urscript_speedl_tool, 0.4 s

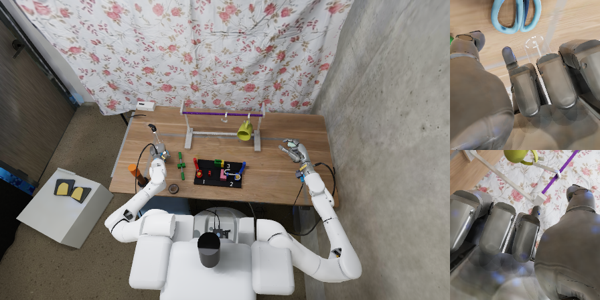R 307 1072 666, -84 28 46, -53 -30 -79, 43, tips -66 -135 238, -61 -188 238, -29 -143 139, -8 -144 135, 11 -149 126. L -376 1346 770, -2 98 20, -58 -17 80, 26, tips -64 149 220, -63 185 221, -33 154 124, -12 156 120, 8 162 113. Camera 1420, 0 86 51, 100 0 0

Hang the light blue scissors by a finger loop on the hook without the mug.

speedl(in_tool([0.000, 0.000, 0.000, 0.00, 0.00, 0.00]), a=5) # right
rq_move(135) # right
set_thumb([0.000, 0.000, 0.000]) # right
set_index([0.000, 0.000, 0.000]) # right
set_middle([0.000, 0.000, 0.000]) # right
set_ring([0.000, 0.000, 0.000]) # right
set_little([0.000, 0.000, 0.000]) # right
speedl(in_tool([0.028, 0.009, 0.027, 0.13, -0.04, -0.30]), a=5) # left
rq_move(188) # left
set_thumb([0.000, 0.000, 0.000]) # left
set_index([0.000, 0.000, 0.000]) # left
set_middle([0.000, 0.000, 0.000]) # left
set_ring([0.000, 0.000, 0.000]) # left
set_little([0.000, 0.000, 0.000]) # left
